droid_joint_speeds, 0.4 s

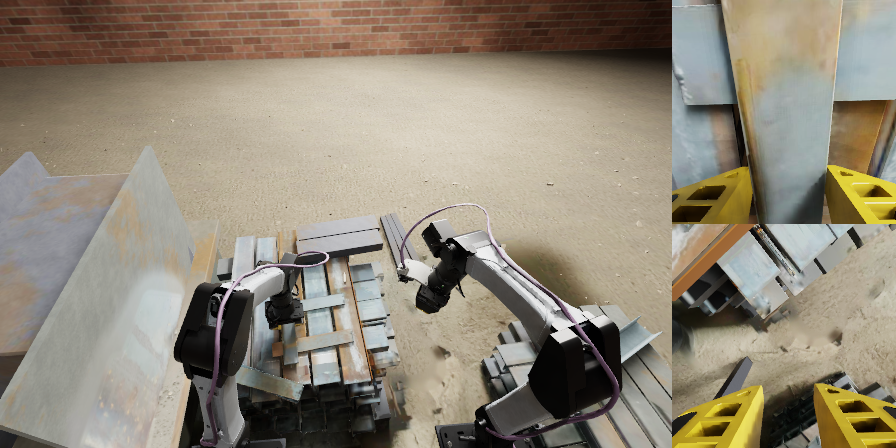R joints 14 88 76 -70 -8 -43, 282 -185 164, 10 18 -98, 85 -53 -1, 29. L joints -18 110 69 -50 0 -25, 314 180 22, -1 1 -100, 12 -99 -1, 39. Camera -110 63 858, 70 -4 -71, -7 -100 -1

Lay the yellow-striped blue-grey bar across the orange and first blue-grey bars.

[0.00, 0.00, 0.00, 0.00, 0.00, 0.00, 0.70, 0.00, 0.00, -0.01, 0.00, 0.00, 0.00, 1.00]
